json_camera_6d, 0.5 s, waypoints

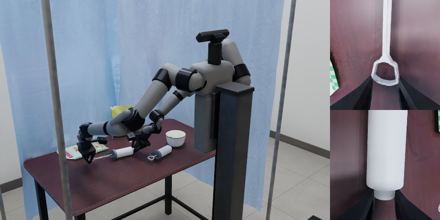R -172 217 1969, -55 74 38, -50 -66 56, 25. L -397 257 1836, 0 83 56, 53 48 -70, 32. Camera 907, 0 -94 -34
{"right": {"position": [-0.172, 0.217, 1.969], "rotation": [-0.669, -0.125, -0.733, -0.495, -0.661, 0.564], "gripper": 0.025}, "left": {"position": [-0.397, 0.257, 1.836], "rotation": [0.846, -0.301, 0.441, 0.534, 0.476, -0.699], "gripper": 0.032}}

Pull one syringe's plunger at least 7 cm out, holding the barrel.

{"right": {"position": [-0.171, 0.216, 1.971], "rotation": [-0.671, -0.122, -0.732, -0.494, -0.663, 0.563], "gripper": 0.000}, "left": {"position": [-0.405, 0.258, 1.831], "rotation": [0.842, -0.303, 0.446, 0.539, 0.478, -0.694], "gripper": 0.000}}
